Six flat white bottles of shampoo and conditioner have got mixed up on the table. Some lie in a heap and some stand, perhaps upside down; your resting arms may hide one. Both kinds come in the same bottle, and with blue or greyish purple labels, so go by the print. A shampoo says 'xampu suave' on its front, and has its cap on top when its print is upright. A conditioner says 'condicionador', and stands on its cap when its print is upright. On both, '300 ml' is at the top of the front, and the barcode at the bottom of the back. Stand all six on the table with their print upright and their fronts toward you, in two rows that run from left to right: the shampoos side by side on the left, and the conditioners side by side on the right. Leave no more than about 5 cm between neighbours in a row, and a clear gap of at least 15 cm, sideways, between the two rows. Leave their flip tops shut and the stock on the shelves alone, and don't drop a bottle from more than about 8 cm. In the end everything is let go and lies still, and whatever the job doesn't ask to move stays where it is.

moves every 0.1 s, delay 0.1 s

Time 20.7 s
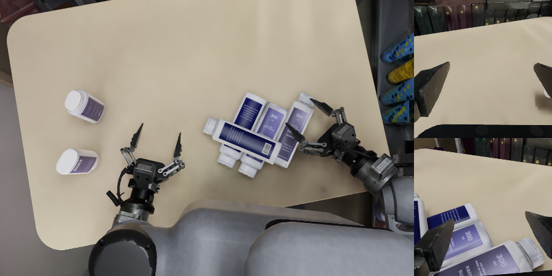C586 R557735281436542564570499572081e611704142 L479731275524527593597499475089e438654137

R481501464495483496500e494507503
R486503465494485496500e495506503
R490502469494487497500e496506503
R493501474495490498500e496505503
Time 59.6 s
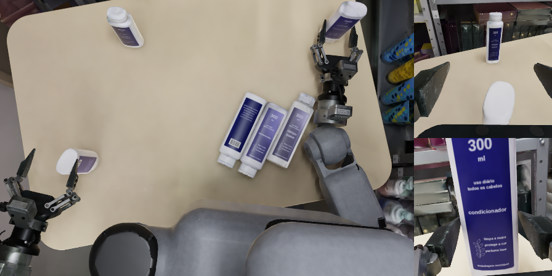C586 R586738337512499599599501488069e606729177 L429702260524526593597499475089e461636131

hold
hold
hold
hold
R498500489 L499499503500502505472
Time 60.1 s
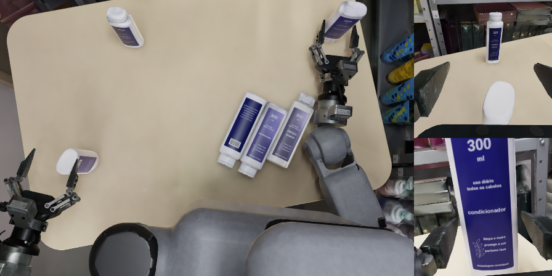C586 R586738337512499599599501488072e606729176 L429702260524526593597499475089e461636131

R497500479 L498498505500503510472
R495500462 L496494510501505516479
R494497450498499500500 L496492513502507520493
R493496446 L496490515503508523500e499519497
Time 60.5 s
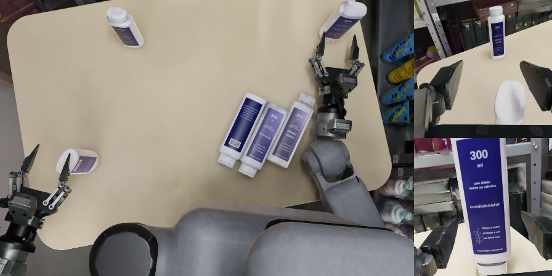C586 R586737330513498599599501487072e607726170 L428702261524530592595512471062e461636131

R493493447 L496489515503508524500e502523497
R494495458 L495487515503507525500
R494498469 L495488513503507525500
R497499484 L497489512503507524500
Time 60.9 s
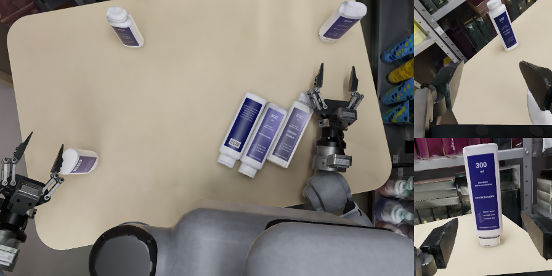C586 R583734309512500599599500488072e611715154 L425699266522537590578548461061e461644130

R498501494 L497490511503507524500e503524499
L497491510503508525500e503526499
L497491510504508525500
L498493509504508524500
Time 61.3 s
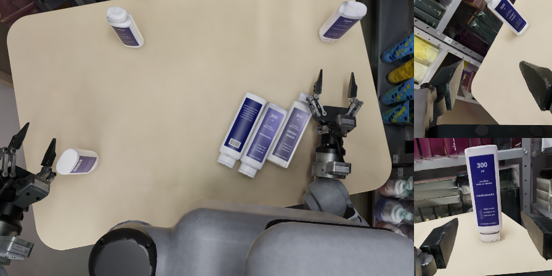C586 R582734306512501599599500488072e611713151 L423697270517542589551573455061e462652130

L499494508504508524500
L499495506504509524500
L499495505504510523500e502524503
L499497503503509520500e502520503
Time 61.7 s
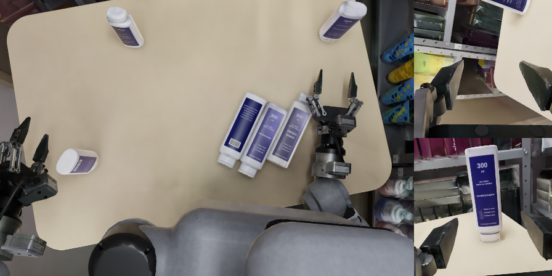C586 R582734306512501599599500488072e611713151 L421697272513544589516587454061e464662130

L501499501503508517500
L502500500503508515500
L502500500503508513500e490437494
L505508494499510513500e487429497
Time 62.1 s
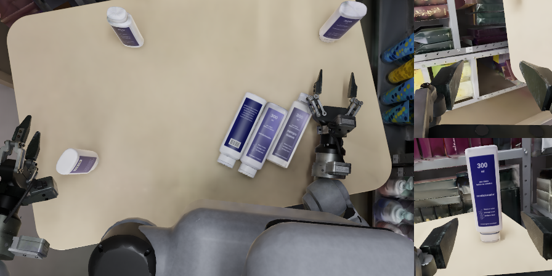C586 R582734306512501599599500488072e611713151 L420696272512542590487590459061e464663131

L504510492499511514500
L504509490500512515500
L504507490501513515500e495478502
L504508488501514515500e495483502
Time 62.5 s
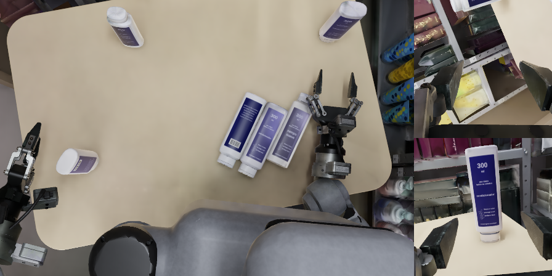C586 R582734306512501599599500488072e611713151 L422699269516545588461584464061e461646130

L503509486501514515500
L503508485501515516500
L503506485501516516500e496488502
L503506483501517517500e490470505
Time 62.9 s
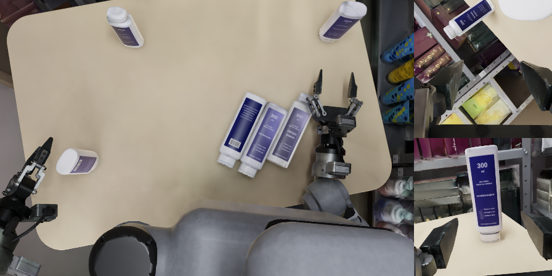C586 R582734306512501599599500488072e611713151 L423702263524549584434572477061e460644130

L504511480499518517500
L503511480499518516500
L503510481500519517500e493490503
L502511481500519517500e495496502
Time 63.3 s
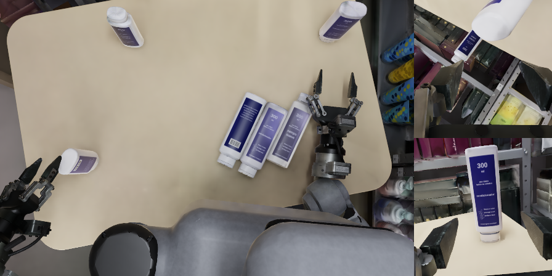C586 R582734306512501599599500488072e611713151 L424706255532556576414552498061e457637132

L502512482500519516500
L501513484500519516500
L500514485500519516500e495513499
L498516487500519517500e494517499
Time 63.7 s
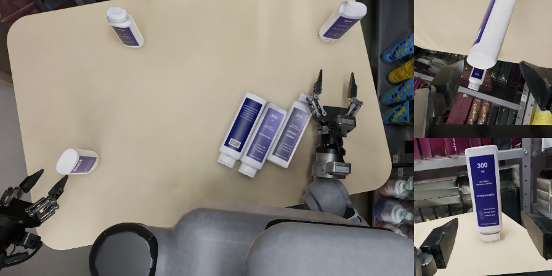C586 R582734306512501599599500488072e611713151 L425712247537565566407529523061e455636132

L496516492501518516500
L497516493500517514500
L497515494500515512500
L498511497500511509500e493509501
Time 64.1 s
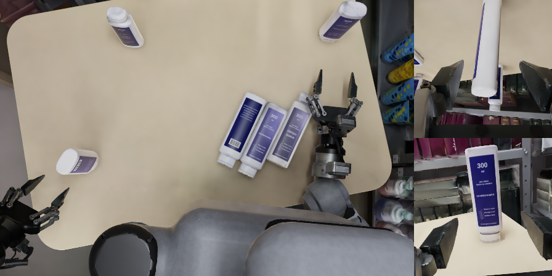C586 R582734306512501599599500488072e611713151 L423718243536573558411509544061e453640132

L499509498500508506500e495510500
L500504500500505503500
hold
hold
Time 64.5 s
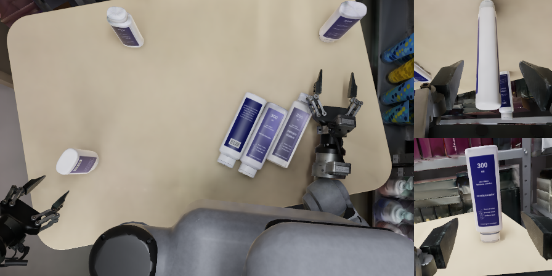C586 R582734306512501599599500488072e611713151 L421722242535577554416500554061e451642133

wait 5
L504509507
L509518513
L516525520
L518529523
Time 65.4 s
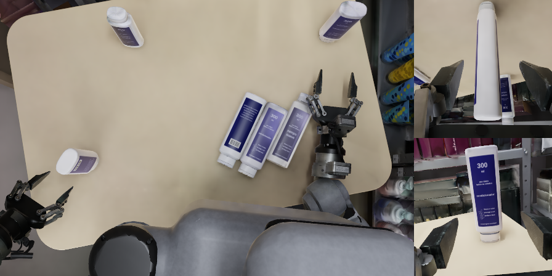C586 R582734306512501599599500488072e611713151 L423727245535577553416500555061e448644133

L515522519
L512514513
L507510508501499499500
L506508507e493495503
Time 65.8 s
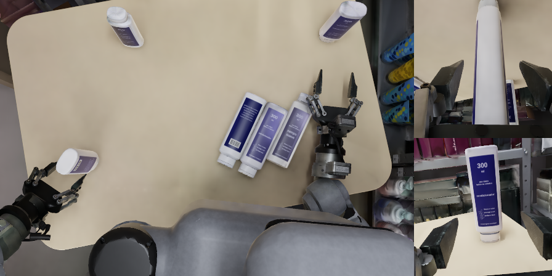C586 R582734306512501599599500488072e611713151 L428735251535577553416500555061e442649135

L505508507e490492504
L506508505
L506508506
L505508507
